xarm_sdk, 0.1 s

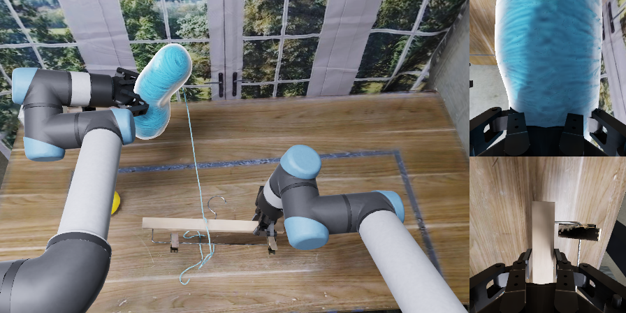R 481 -45 161, -1 26 -97, -100 -1 0, 27. L 739 188 373, 22 -88 -41, 98 20 8, 40. Camera 42 46 1131, 55 -4 -83, -7 -100 0
right.set_servo_cartesian([480.9, -45.3, 160.7, 179.8, 15.0, -89.8])
right.set_gripper_position(270)
left.set_servo_cartesian([739.5, 187.9, 372.9, 168.6, 65.1, 91.5])
left.set_gripper_position(396)

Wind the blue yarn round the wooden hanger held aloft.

right.set_servo_cartesian([489.6, -46.7, 176.4, 179.8, 15.1, -89.7])
right.set_gripper_position(0)
left.set_servo_cartesian([725.3, 190.1, 367.8, 167.5, 65.2, 90.5])
left.set_gripper_position(1)
